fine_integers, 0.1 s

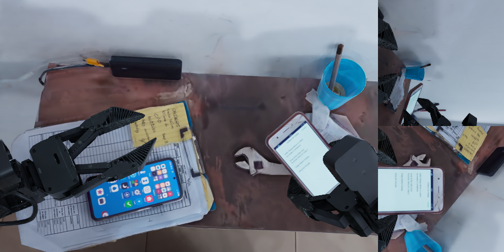R 342 -148 93, 54 29 -79, 67 -71 20, 77. L 359 116 158, 51 -86 -7, -86 -51 0, 40. Camera 163 39 775, 32 2 -95, 6 -100 0
34164,-14784,9296,-26741,-11705,-10058,7703,35859,11614,15794,16496,-9450,15476,3991

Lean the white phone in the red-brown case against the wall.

36684,-12362,10000,-26746,-9172,-12512,3571,35846,11627,15783,16498,-9450,15462,3988
